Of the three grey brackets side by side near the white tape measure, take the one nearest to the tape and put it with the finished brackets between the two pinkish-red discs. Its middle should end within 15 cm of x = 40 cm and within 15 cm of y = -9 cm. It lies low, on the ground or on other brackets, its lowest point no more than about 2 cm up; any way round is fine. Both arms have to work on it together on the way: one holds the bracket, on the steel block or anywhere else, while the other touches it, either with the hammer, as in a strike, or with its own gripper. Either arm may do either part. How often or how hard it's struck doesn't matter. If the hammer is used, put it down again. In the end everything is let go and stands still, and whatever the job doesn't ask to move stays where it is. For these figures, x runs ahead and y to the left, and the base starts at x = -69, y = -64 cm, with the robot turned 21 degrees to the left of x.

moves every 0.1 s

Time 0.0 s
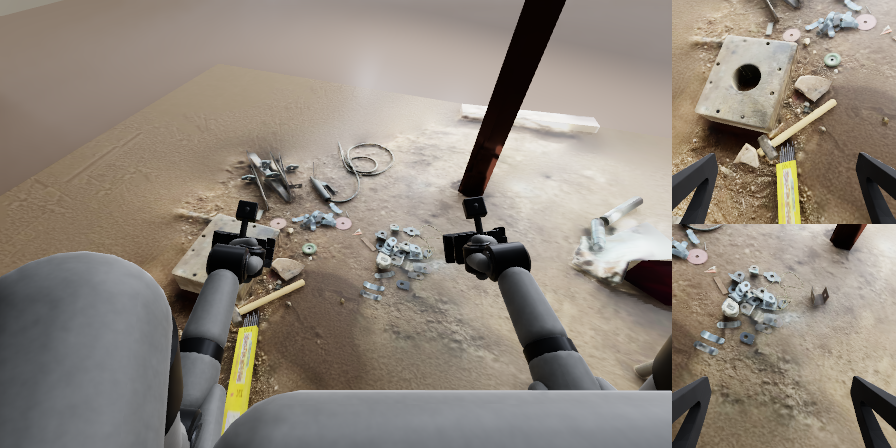C545 R581654388511565575598481501089e572603270 L446657386489567574598520497089e453603270

B505500501
L502501500 B510500499
L502501500 B515500499
B518500498
B519500498
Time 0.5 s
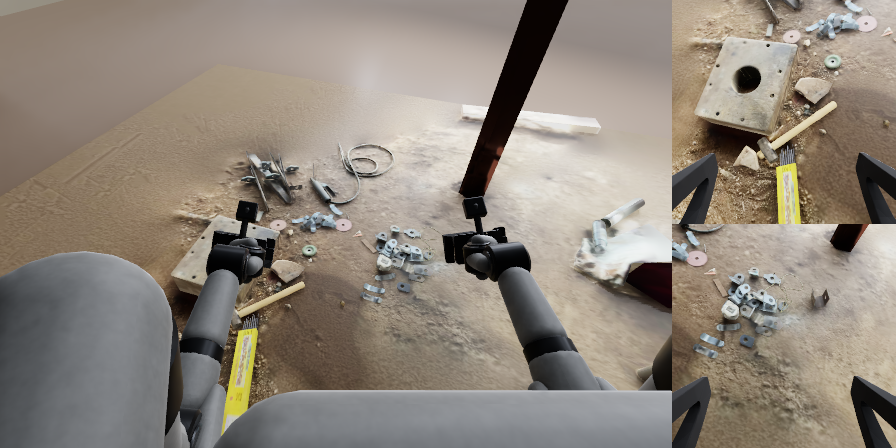C545 R581654388511565575598481501089e572603269 L446657386489567574598520497089e453603270

B519500498
B519500498
B519500498
B519500498
B519500498
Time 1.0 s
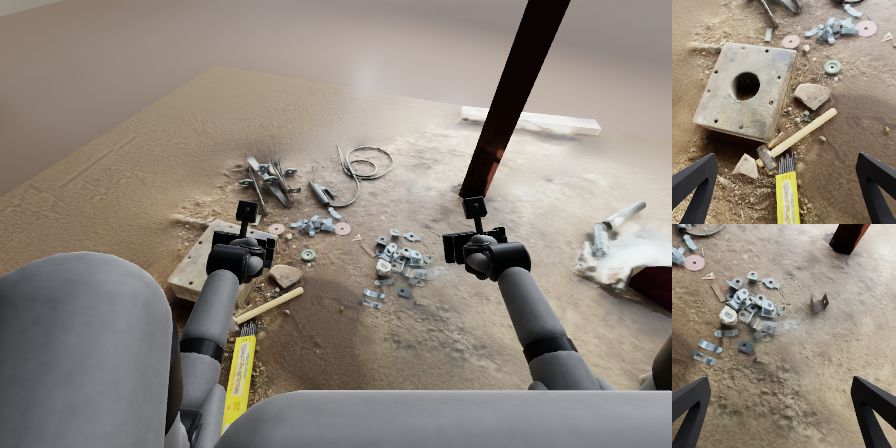C545 R581654388511565575598481501089e572603269 L446657386489567574598520497089e453603269

B519500498
B519501498
B519501498
B519501498
B519501498
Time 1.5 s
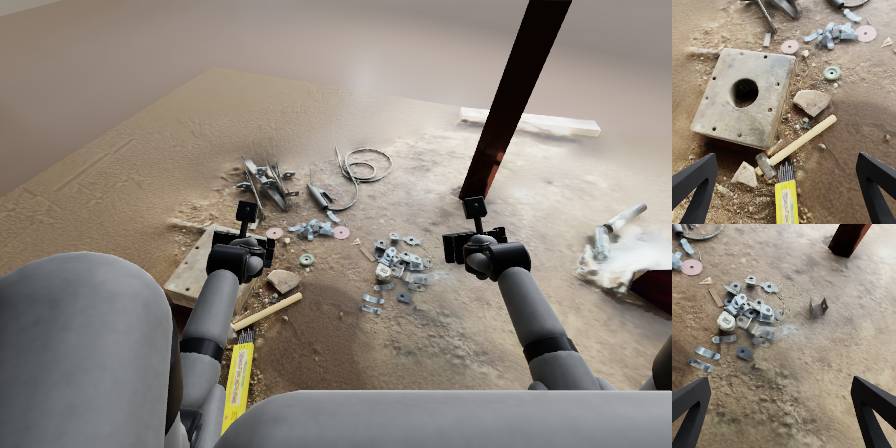C545 R581654388511565575598481501089e572603269 L446657386489567574598520497089e453603269

B519501498
B519501498
B519501498
B519501498
B519501498
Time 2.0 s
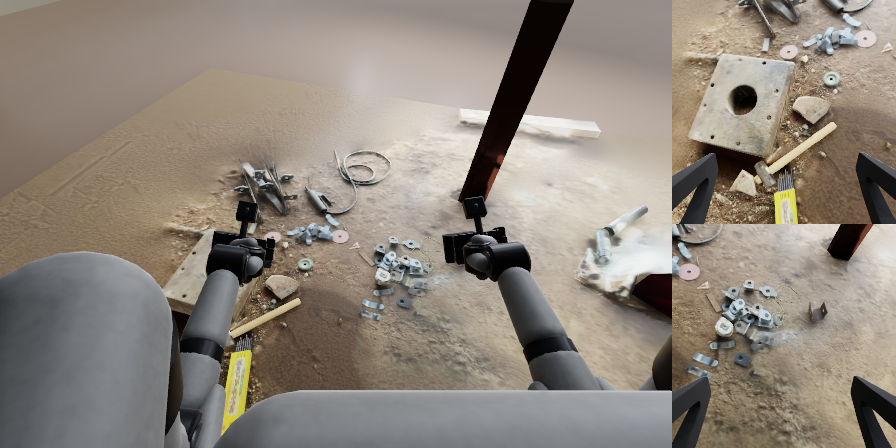C545 R581654388511565575598481501089e572603269 L446657386489567574598520497089e453603270

B519501498
B519501498
B519501498
B519501498
B519501498
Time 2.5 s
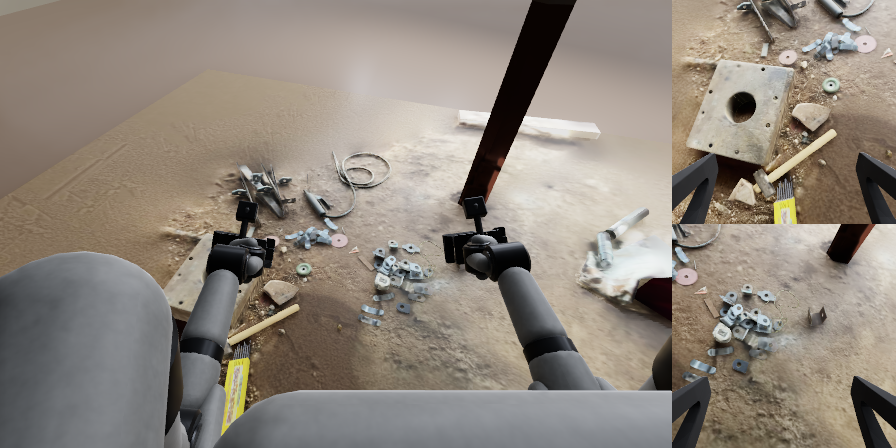C545 R581654388511565575598481501089e572603269 L446657386489567574598520497089e453603270

B519500498
B519500498
B519500498
B519500498
B519500498
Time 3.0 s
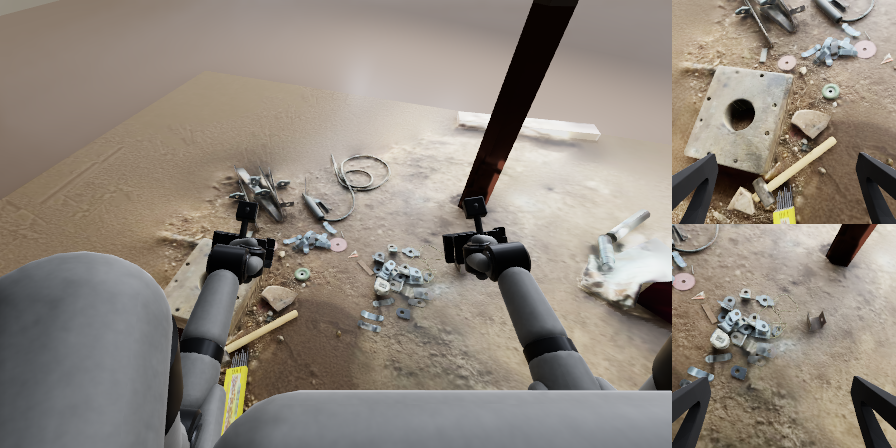C545 R581654388511565575598481501089e572603269 L446657386489567574598520497089e453603269

B519500498
B519500498
B519500498
B519500498
B519500498
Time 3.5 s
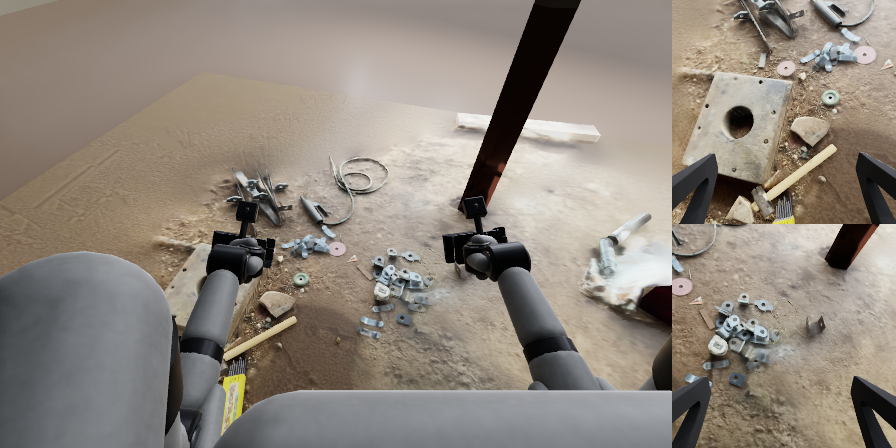C545 R581654388511565575598481501089e572603269 L446657386489567574598520497089e453603270

B519500498
B519500498
B519500498
B519500498
B520500498
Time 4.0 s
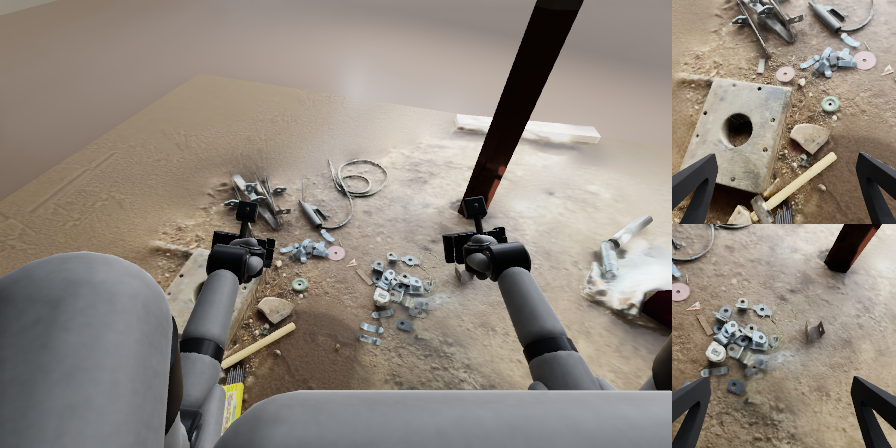C545 R581654388511565575598481501089e572603269 L446657386489567574598520497089e453603270

B520499498
B520499498
B519499498
B519499498
B519500498
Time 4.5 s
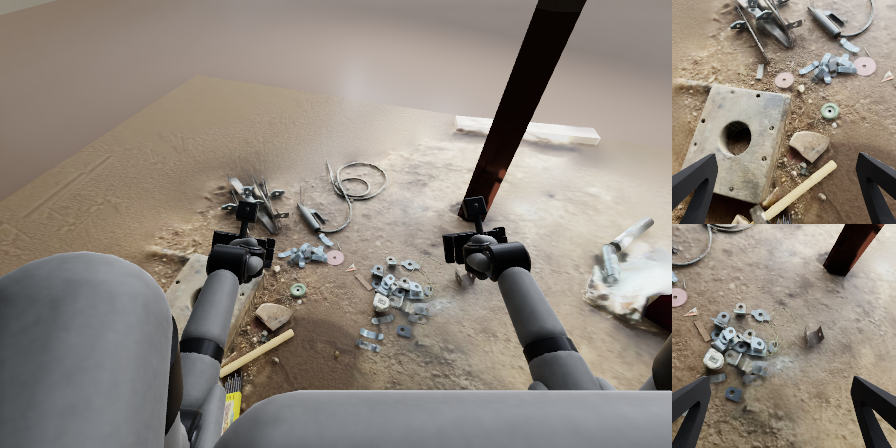C545 R581654388511565575598481501089e572603269 L446657386489567574598520497089e453603270

B519500498
B519500498
B519499498
B519499498
B519499498
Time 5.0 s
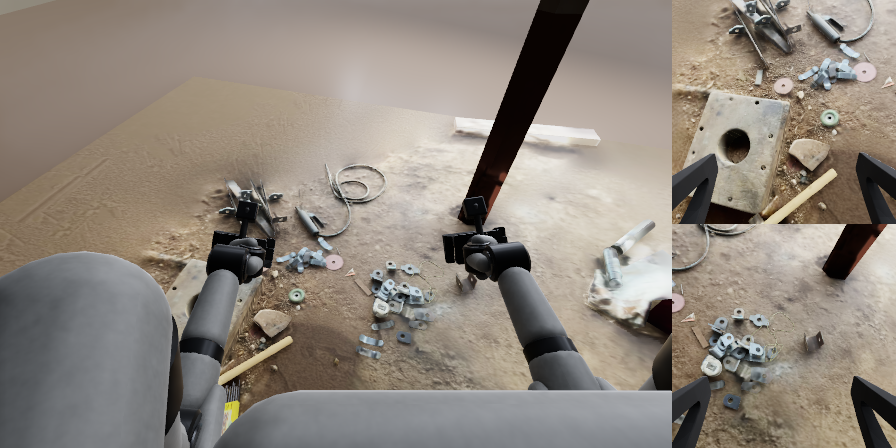C545 R581654388511565575598481501089e572603269 L446657386489567574598520497089e453603269

B519499498
B519499498
B519499498
B519500498
B519500498
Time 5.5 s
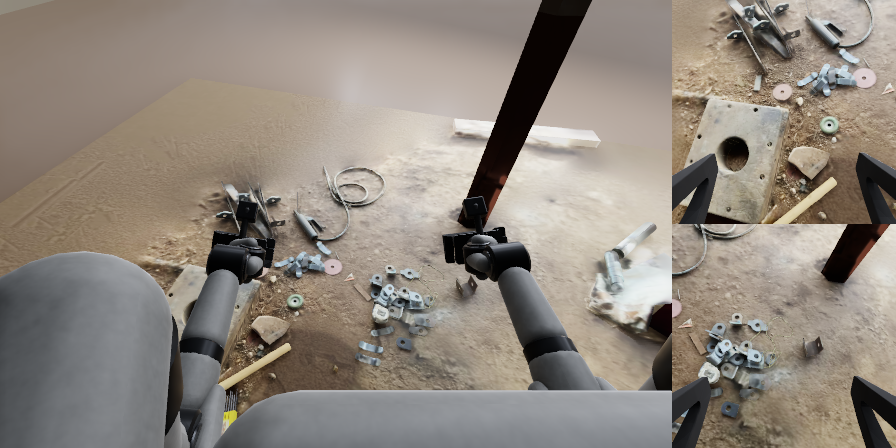C545 R581654388511565575598481501089e572603269 L446657386489567574598520497089e453603269

B519500498
B519499498
B519499498
B519499498
B519499498
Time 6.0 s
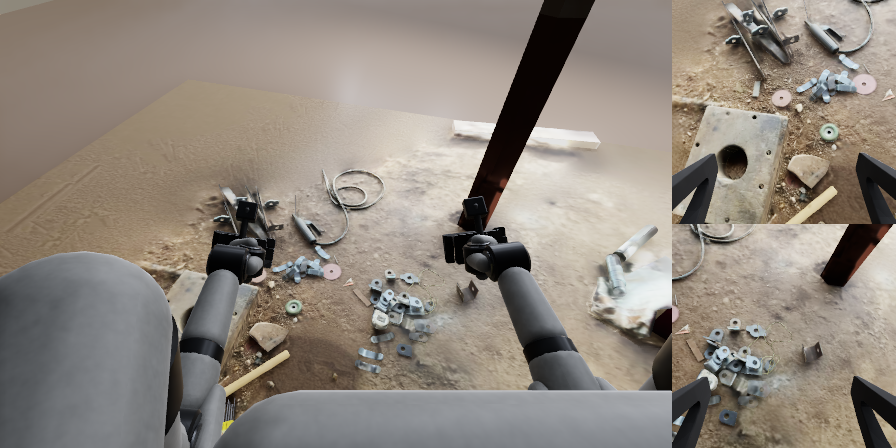C545 R581654388511565575598481501089e572603269 L446657386489567574598520497089e453603270

B519499497
B519499498
B519500498
B519500498
B519500498
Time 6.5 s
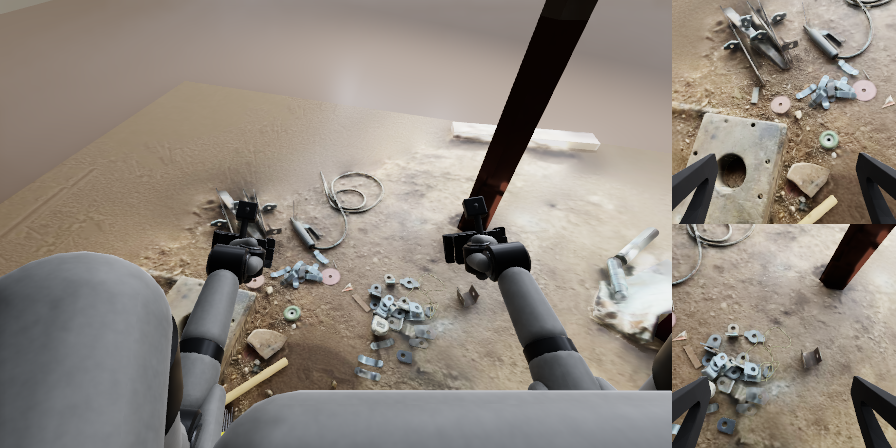C545 R581654388511565575598481501089e572603269 L446657386489567574598520497089e453603270

B520499498
B520499498
B520499498
B519499498
B519499498
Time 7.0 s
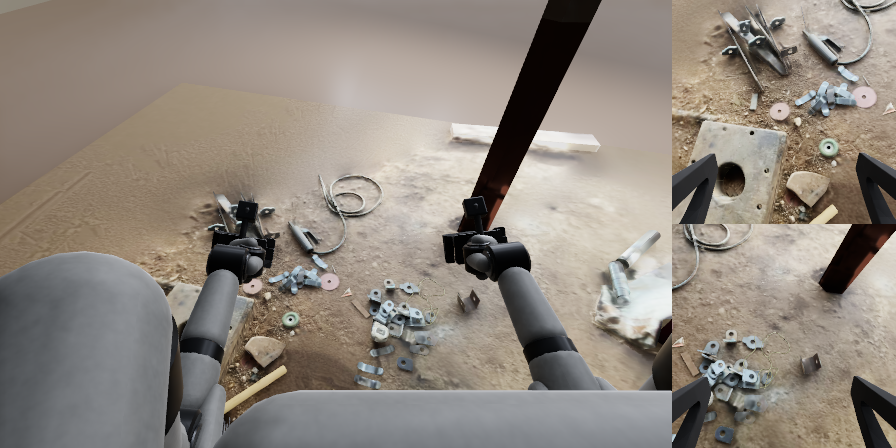C545 R581654388511565575598481501089e572603269 L446657386489567574598520497089e453603270

B519499498
B519500498
B519500498
B519500498
B519499498
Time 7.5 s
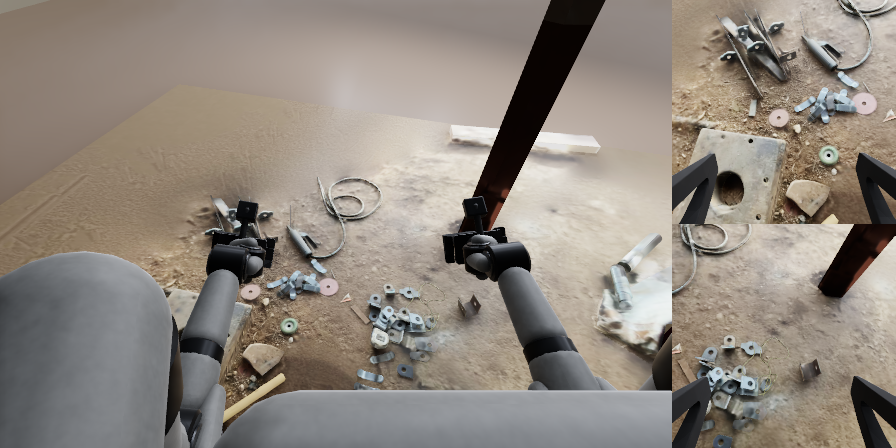C545 R581654388511565575598481501089e572603269 L446657386489567574598520497089e453603270

B519499498
B519499498
B519499498
B519499498
B519499497
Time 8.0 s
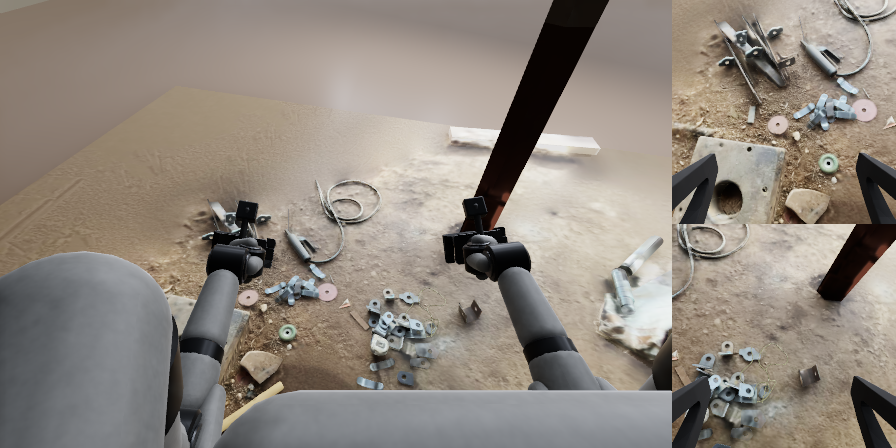C545 R581654388511565575598481501089e572603269 L446657386489567574598520497089e453603269

B519499498
B519500498
B519500498
B519500498
B519499498
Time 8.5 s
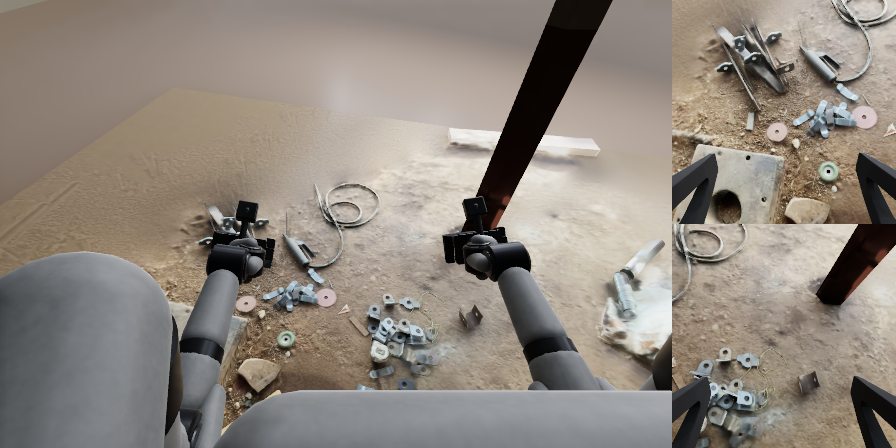C545 R581654388511565575598481501089e572603269 L446657386489567574598520497089e453603270

B519499498
B520499498
B520499498
B520499498
B519499498
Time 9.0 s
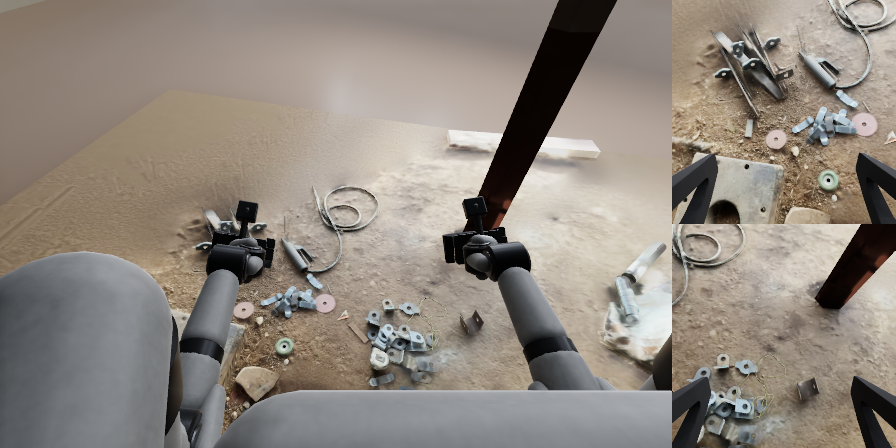C545 R581654388511565575598481501089e572603269 L446657386489567574598520497089e453603269

B519500498
B519500498
B519500497
B519499497
B519499498
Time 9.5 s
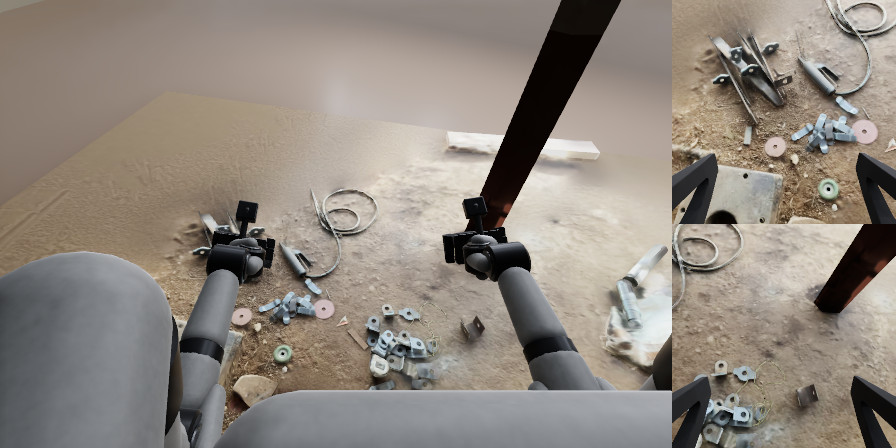C545 R581654388511565575598481501089e572603269 L446657386489567574598520497089e453603270

B519499498
B519499498
B519499498
B519499498
B514499498
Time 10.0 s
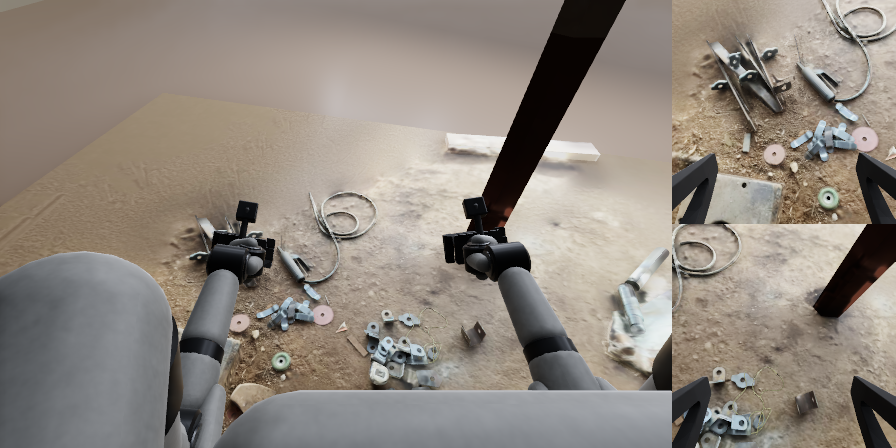C545 R581654388511565575598481501089e572603269 L446657386489567574598520497089e453603269

B509500499
hold
hold
hold
hold
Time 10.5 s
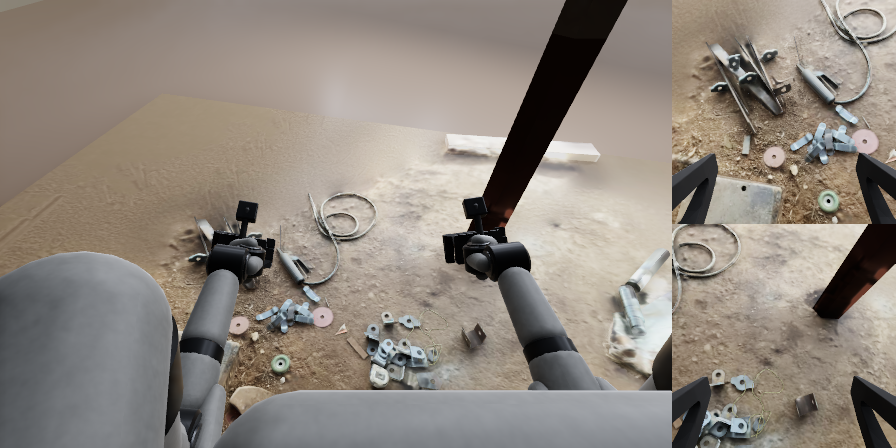C545 R581654388511565575598481501089e572603270 L446657386489567574598520497089e453604269

R497509503499500500460 L509510495499503500460
R495518507499500501460 L517521489498506500460
R493524508498499501460 L523530484496508501471
R491522510499499501460 L521535480495508501492
R489520512499498501462 L521531483496509501500
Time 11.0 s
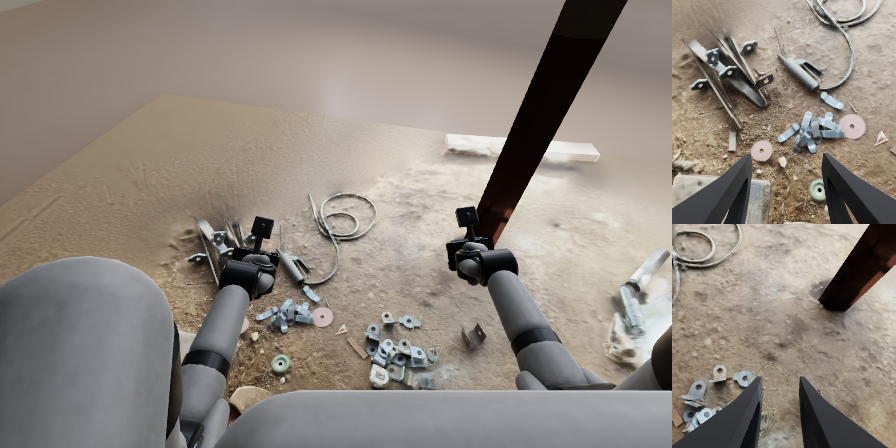C545 R579665389511567573598483502013e569601275 L455667381496570572597520486045e454604267

R491513509500499501478 L515520490498506500500
R493512509500499501500 L514520489498506500500
R493517509 L518524487497507501500
R493522509498499501500 L524530484496509501500
R494513507 L516522488497506500500
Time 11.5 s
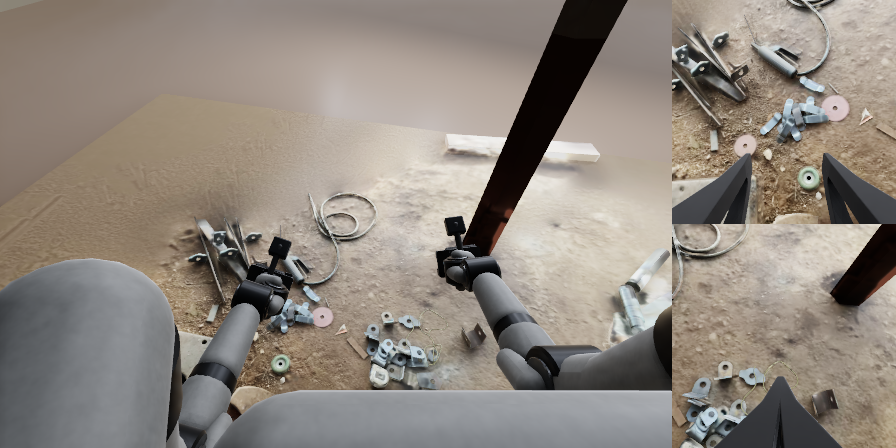C545 R576676391509570571599484503000e564597285 L463678375503573569595520475045e454605266

R492510510 L515521489498505500500
R493514512501499501500 L519523489498507500500
R489521510498498502500 L526529485496509500500
R490515510 L517523489498506500500
R490518507499499502500 L512527488497505501500
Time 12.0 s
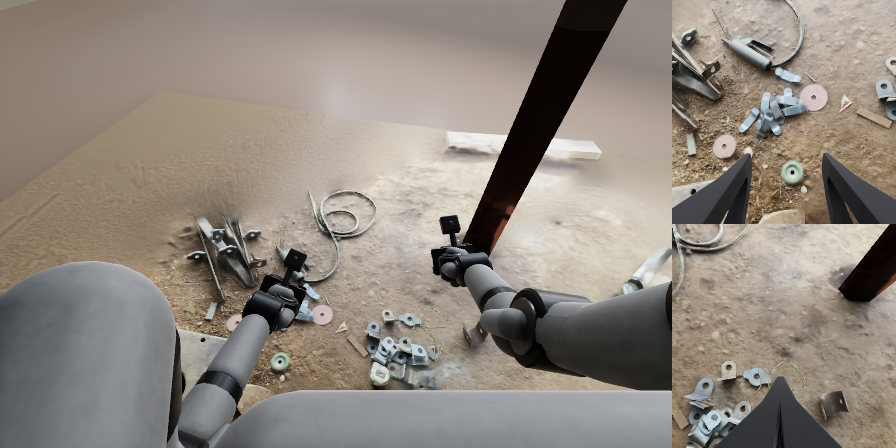C545 R574678395507571570599486504000e560588296 L471683370509575566592519465045e454605265

R493512505e487512505 L508518492498504501500
R493516506e485517505 L515521492498506500500
R495513505e488513504 L509514494499504500500
R491518505499498502500 L514521490498506500500
R491512506 L509517493498504500500
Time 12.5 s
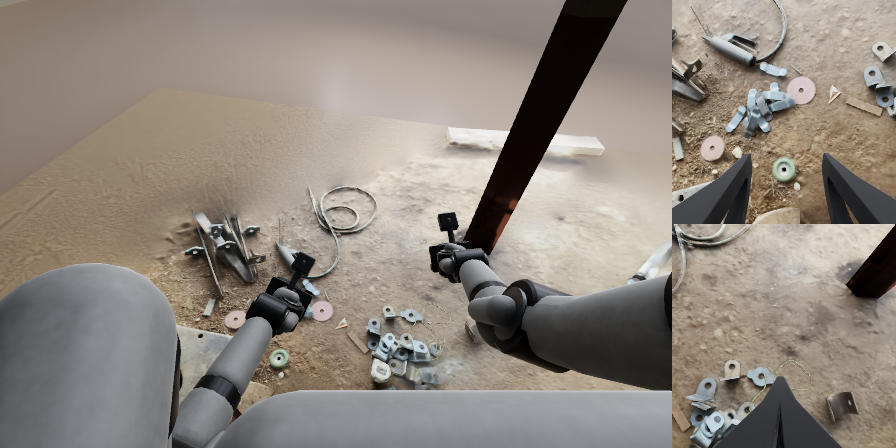C545 R573677397506571570599487504000e556586297 L477682367514577563589519458045e453605263

R494508505 L507514494498503500500
R494515503 L510517493498504501500
R494514503 L511514493499504500500e500518495
R492520503498499501500 L515522490498505500500
R496514503 L509517492498504500500
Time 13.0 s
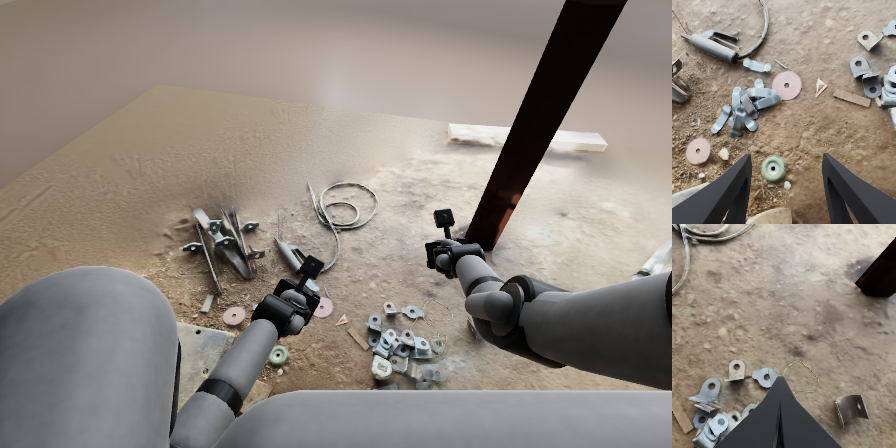C545 R570675398505572569599488506000e555586298 L481682364517578560586518452045e452605262

R496517505 L512523490497505501500
R497513505 L509515494498504501500
R497511503 L508512496499503500500
R496515504498499501500 L509517494499504500500
R494519504 L517526489498507500500
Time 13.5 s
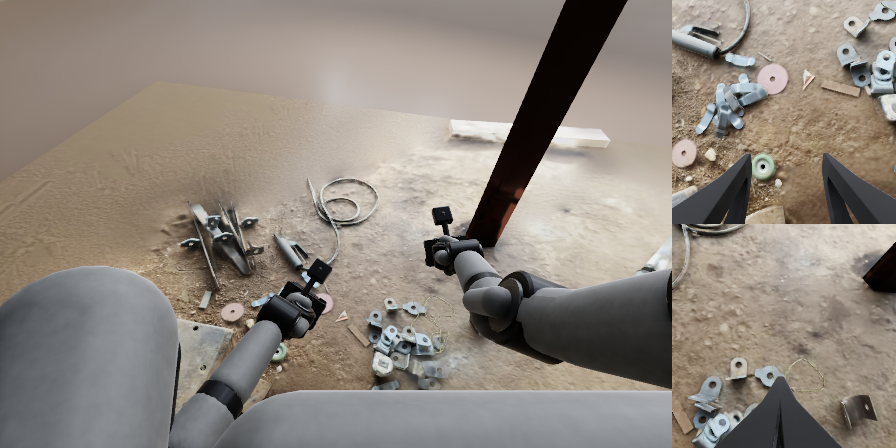C545 R569674399504573568599489507000e555585299 L486682361520580557583517446045e451605261

R495518506 L514521491498506500500
R495523505498500501500 L513523491498506501500
R497516505 L509517495499504501500
R495519506 L516524490497506500500
R493522504500498501500 L518529489497507500500
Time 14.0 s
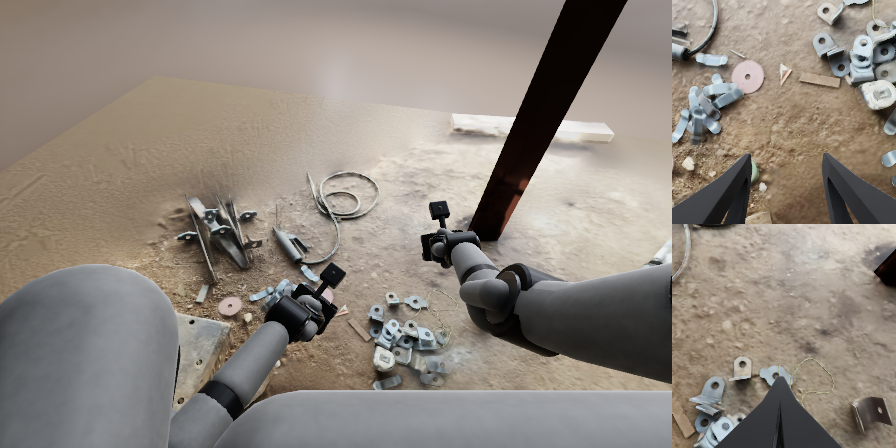C545 R567672400503574567599490507000e554583300 L493680356525582552577516438045e450604261

R496520504499499501500 L512523491498505501500
R496522504498499501500 L512523493498505501500
R497514506 L508517495499504500500
R494520506499499501500 L515524491498506500500
R494524502 L516529489497507501500
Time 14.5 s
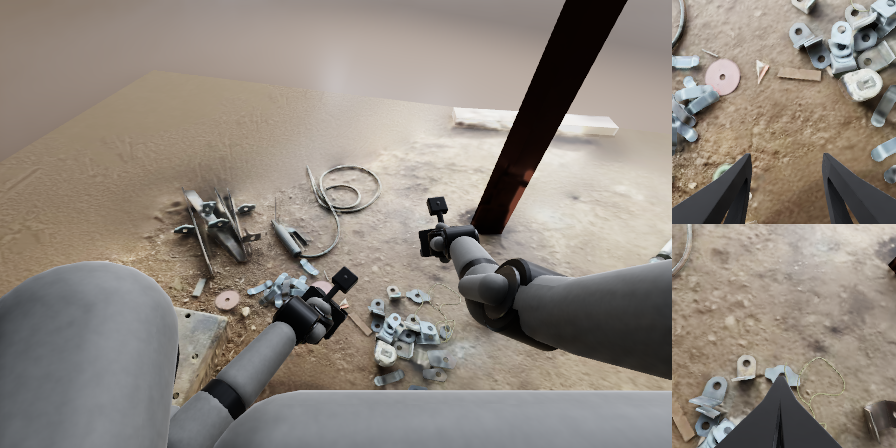C545 R565671402501575566599492508000e553582301 L500679353529583547571514431045e449603262

R495520504 L513523491497506501500
R496522504498499501500 L511524493498505501500
R497514506 L508517496499504500500
R496519505499500500500 L515524492498506500500
R494523503499499501500 L517530490497507501500
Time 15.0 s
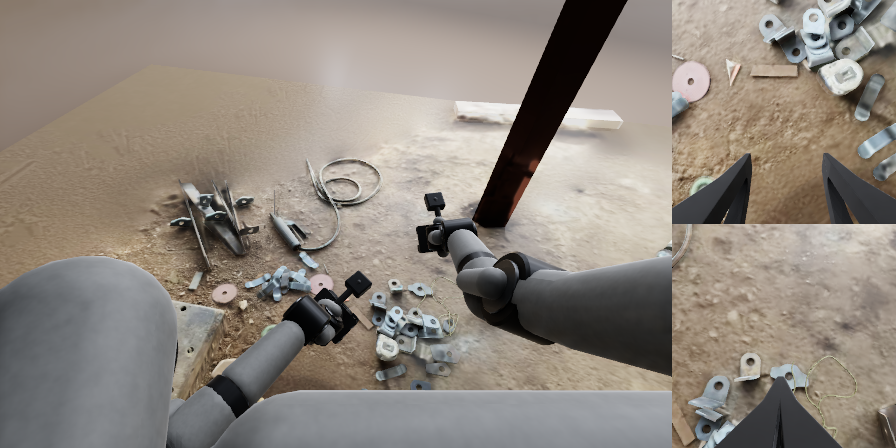C545 R563669403499577564599493509000e553580302 L506678349532585542565512425045e449602263

R496519503498500501500 L513523492498505501500
R497521504 L510526492497505501500
R497514505 L509518496499504500500
R495520504499499501500 L514524494498506500500
R495524502 L516530491497507501500
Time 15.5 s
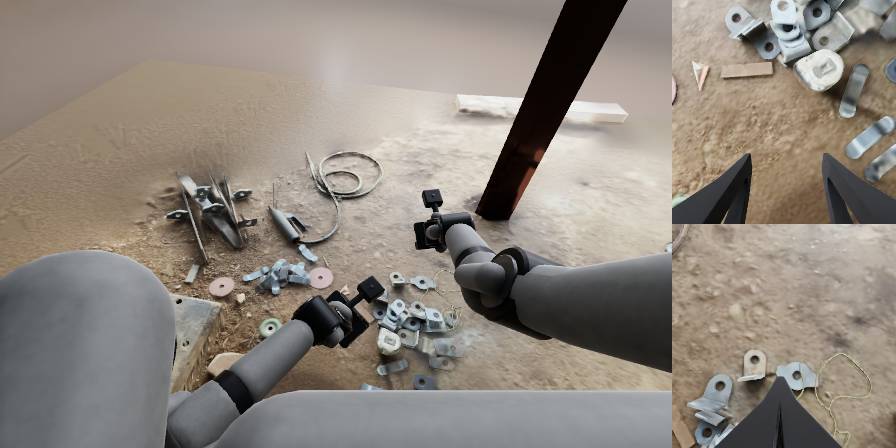C545 R561667403498578563599495509000e552579303 L512678345535587536558510419045e449601265

R496518504 L512523493498505501500
R495521504498499500500 L511526493498505501500
R497514505 L508519496498504500500
R495519506499499501500 L513524494498506500500
R494523503 L515531493497507501500
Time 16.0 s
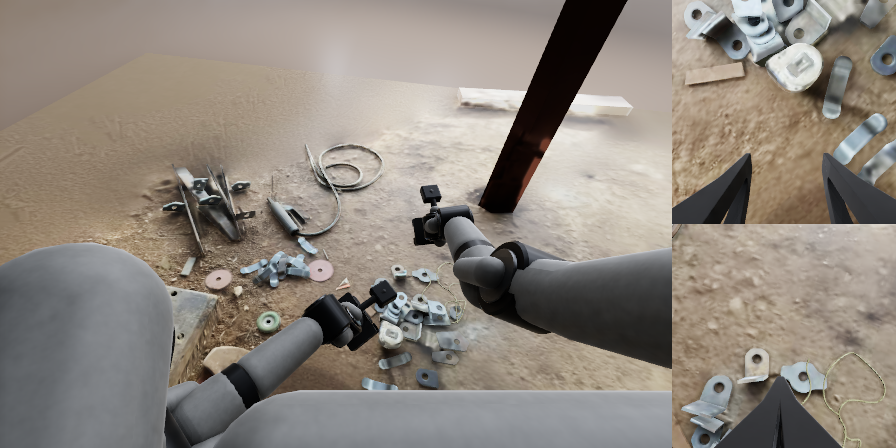C545 R560665404497579561599496510000e552578304 L517678342537588529550508414045e450600268

R495519503498499501500 L513524494498505500500
R495521503 L512526495498505500500
R496513506 L509519497499504500500
R494520504499499501500 L512526495498506501500
R494525500 L514532494497507501500
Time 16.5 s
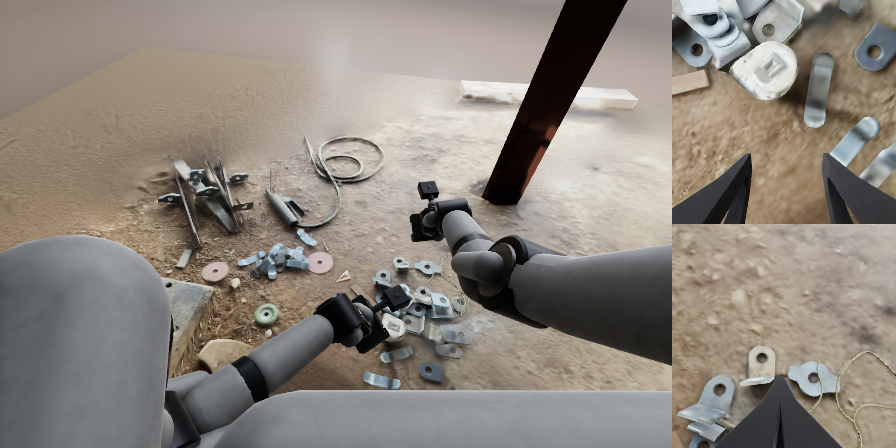C545 R558663405496580560599497511000e551576305 L523678339539589523543505410045e451599271

R496519503 L511524496498505500500
R496519503498499501500 L510523497499505500500
R496514504 L508519498499505500500
R495515504 L508522499498505501500
R495517502 L507524499498504501500
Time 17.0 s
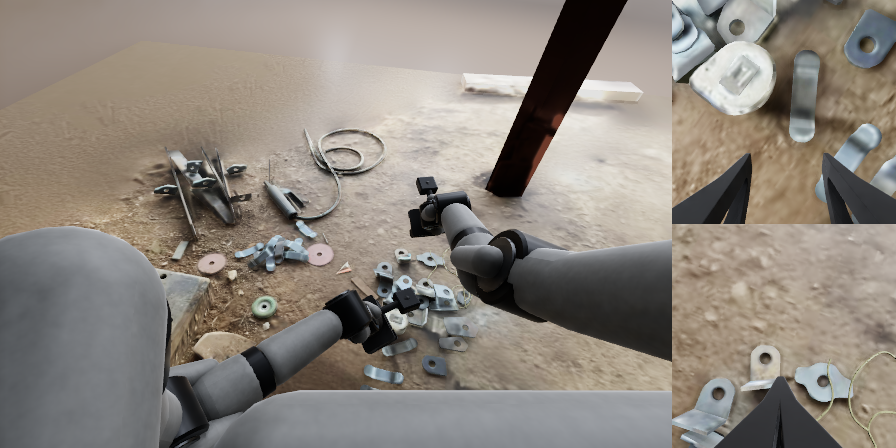C545 R556661406494581558599499511000e551575305 L527678338540590517536502407045e453598275

R496516501499499500500 L508521499499504500500
R497513501 L507518498499504500500
R498509503 L505515499499504500500
R498507502499499501500 L505511500
R497507502 L505510501500502500500
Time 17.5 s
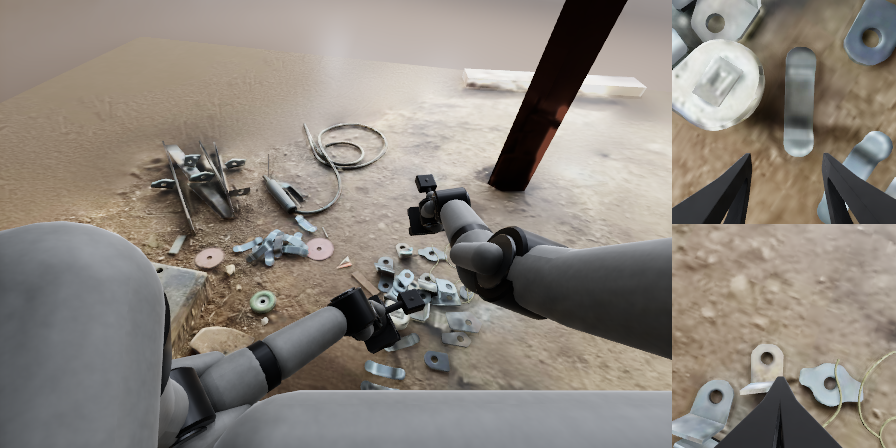C545 R555659407494582558599499512000e550574306 L529678338540590514532501405045e454597277

R498506502 L504510499499503500500
R498507501 L504510498499503500500
R497507500 L503510500
R497505500 L504507499
R498503500 L503504499
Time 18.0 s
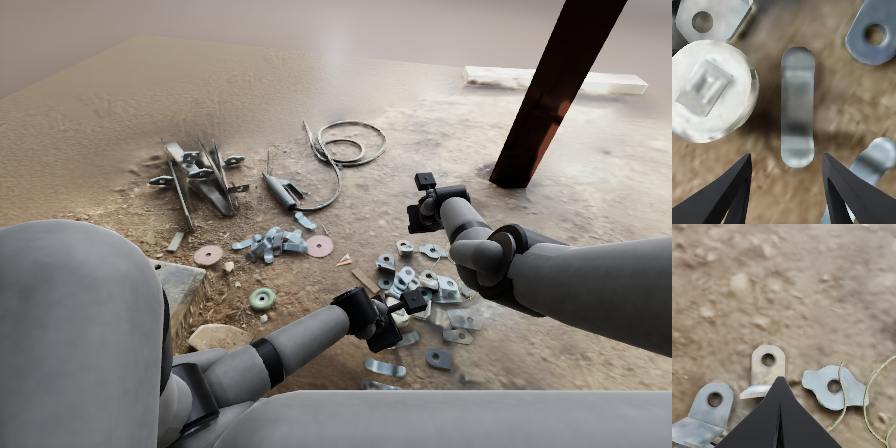C545 R555659407493582557599500512000e550573306 L530679337540591513530500405045e455597278

L502502499
L502501499
L501502499
hold
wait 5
L503503499
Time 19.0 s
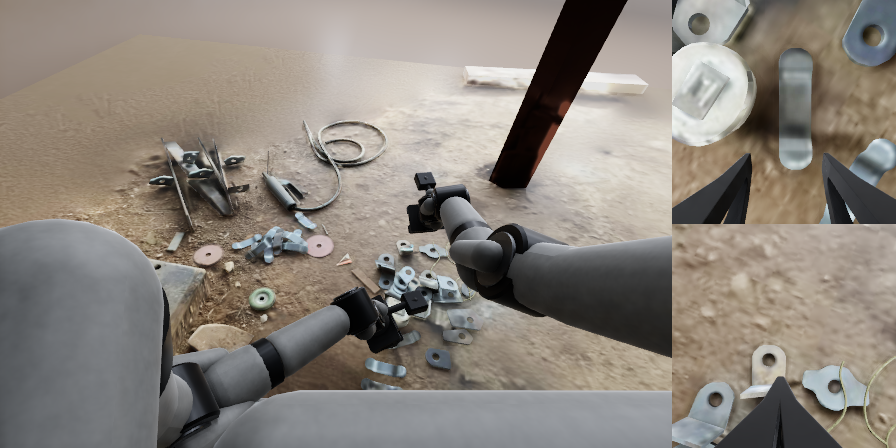C545 R555659407493582557599500512000e550573306 L531679337540591512529500404045e455597278

L505504498
L505504498
L504505499500500500500
L503508498
L502506498
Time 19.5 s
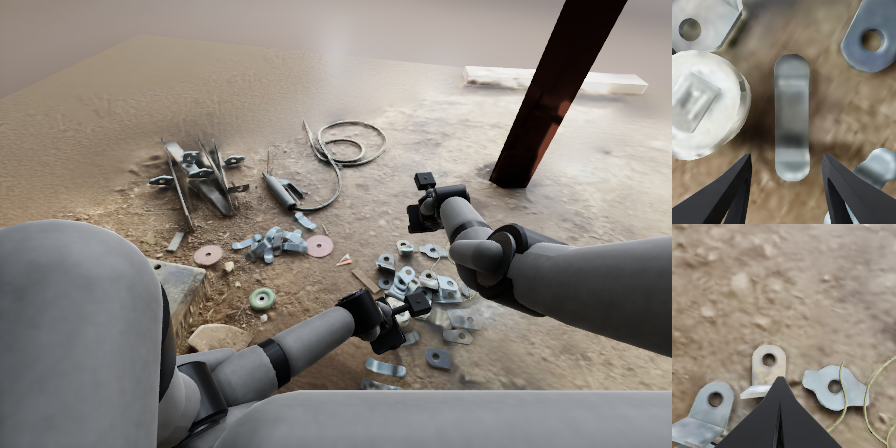C545 R555659407493582557599500512000e550573306 L532681337540591512528500404045e457598278

L502506498
L501508499
L501508499
L500508500
L500507501
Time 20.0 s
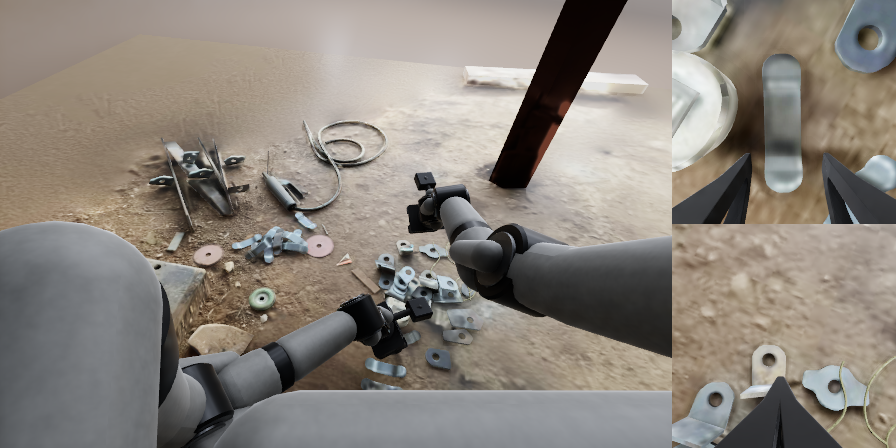C545 R555659407493582557599500512000e550573306 L534683336541591511527499404045e459598278

L500506501
L498507502
L498508503
L498506503
L498504502
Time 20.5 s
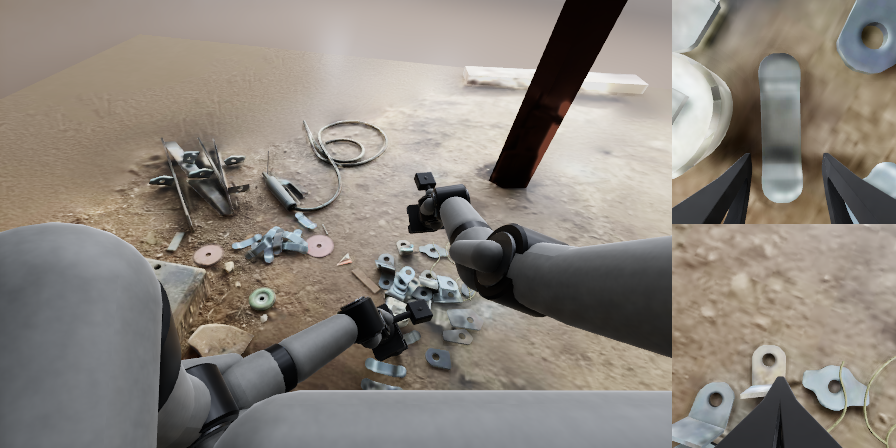C545 R555659407493582557599500512000e550573306 L534685336541591511527499404045e460598278

L497504501
L500500500500500500500
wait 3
L499501501500499500460
L499501501500499500460
L499501500500500500469
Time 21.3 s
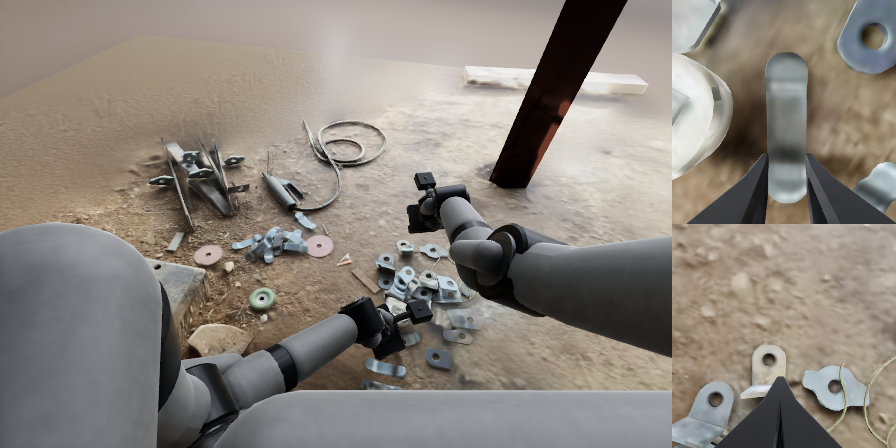C545 R555659407493582557599500512000e550573307 L534685336541591511527499404023e460598278

L500501500500500500478
L500501501500500500478
L500501500500500500478
R500494500 L500492500
R499487500 L500483500
R495482503503498500500e504476505 L499474503501498498490e492487497
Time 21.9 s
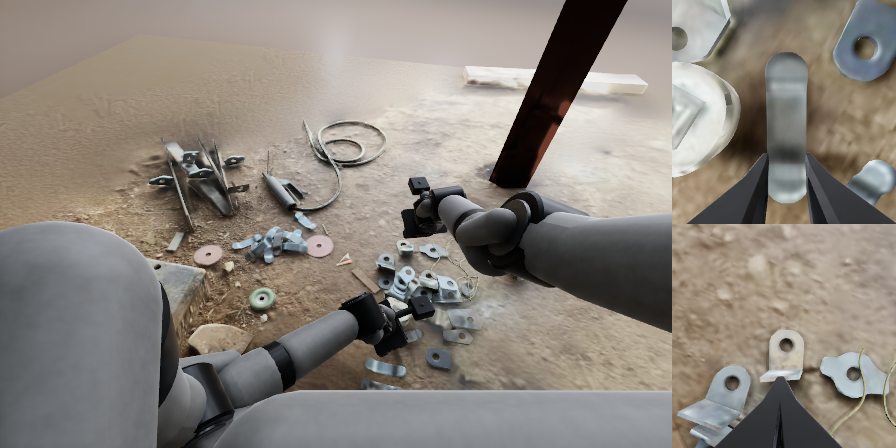C545 R551658405490583555599501515000e552564310 L535681336542590511527500404023e458598278

R500484508505499499500e501489500 L497484502e496489497
R492495495502497500500e503484502 L494482502501496498490
R482501486502493501500 L488476511502493496490
R477501484503491501500 L481473518503492496490
R483495492504493500500 L476480518503493498490
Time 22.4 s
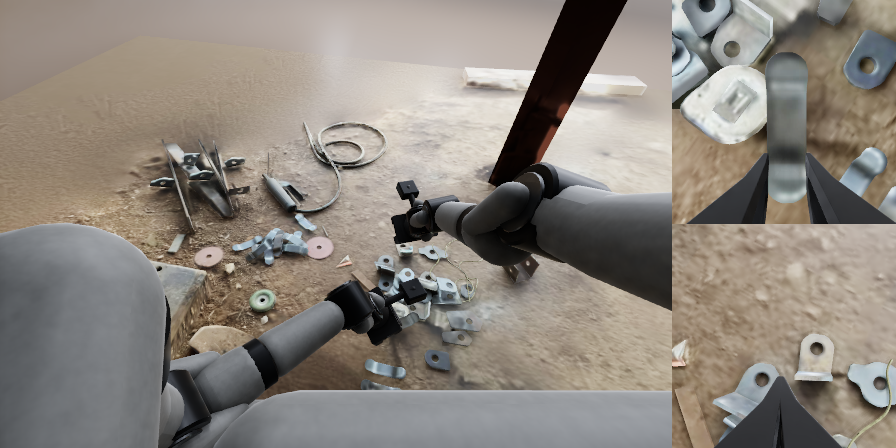C545 R542659400482580557596503526000e553557312 L530672341546587518535500406023e452598276

R483493494504493500500 L475484518502493497490
R480495490504492500500 L475486520502493496490
R480499488504492500500 L474489521503493496490
R479500488504492501500 L476491520503494496490
R477498488504491501500 L475492521502493495490
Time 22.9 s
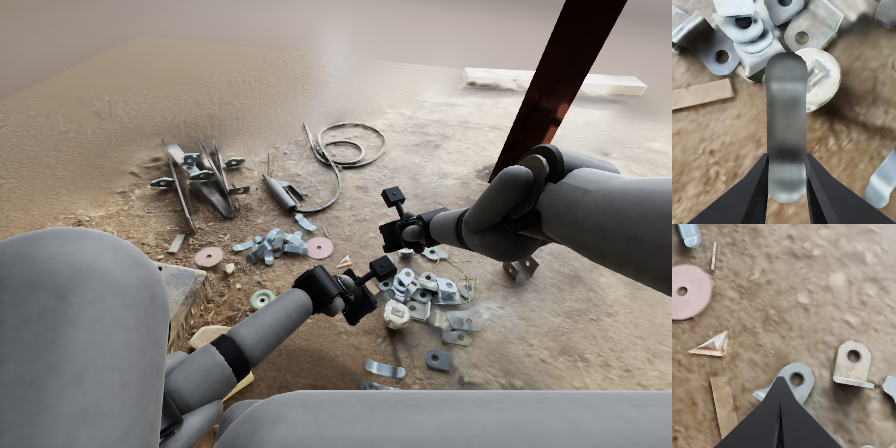C545 R532659395474577559592501539000e552553313 L518667351549583527546501411023e446596273

R479498488503492501500 L476493520502493496490
R476499486503492501500 L474494520502494496490
R474503482502491501500 L476495518501494495490
R476504482501492502500 L475496518501494496490
R485501489501495502500 L488495510501497497490
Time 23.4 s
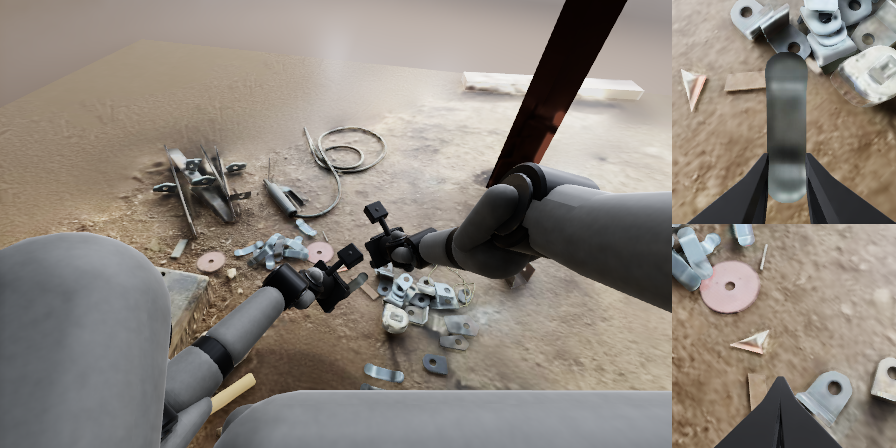C545 R522665390465573558586501551000e550558312 L505671362550579536556502417023e445597273

R489501491501496501500 L492497507500497497490
R489502491502495500500 L492499508500497497490
R487503490501495501500 L488499510500497498490
R489503491501497501500 L492497508500498498490
R492502493501497501500 L495497507500498497490
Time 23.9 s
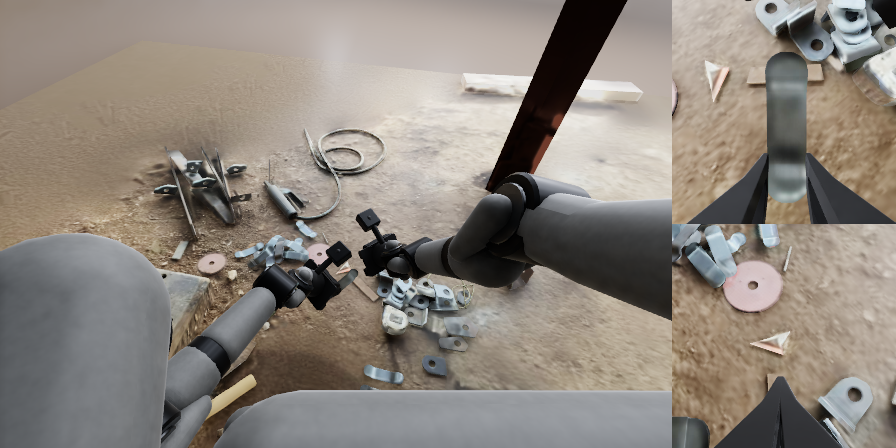C545 R517667387460572557582500557000e550560312 L501673366551577539559501420023e446598273

R493502494 L496497506
R494502495501498500500 L496497505501499498490
R493501495 L496497505
R494502494501498501500 L495497506501498498490
R495501495 L496499504
